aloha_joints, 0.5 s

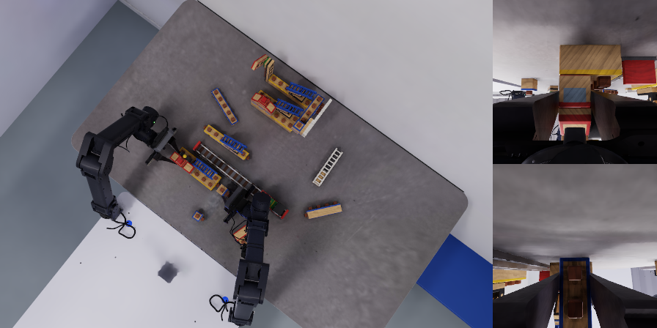R joints 26 116 55 8 -48 -45, 311 5 25, 0 85 -52, -100 1 1, 31. L joints 12 116 65 -62 57 118, 303 229 55, -1 -87 -49, 100 -1 1, 31. Camera 296 -116 1526, 10 9 -99, 61 -79 -1
[0.217, 2.024, 1.141, -1.077, 1.000, 2.058, 0.36, 0.458, 2.027, 0.969, 0.139, -0.839, -0.787, 0.36]

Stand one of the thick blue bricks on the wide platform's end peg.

[0.217, 2.024, 1.141, -1.077, 1.000, 2.058, 0.00, 0.465, 2.013, 0.978, 0.147, -0.832, -0.783, 0.00]
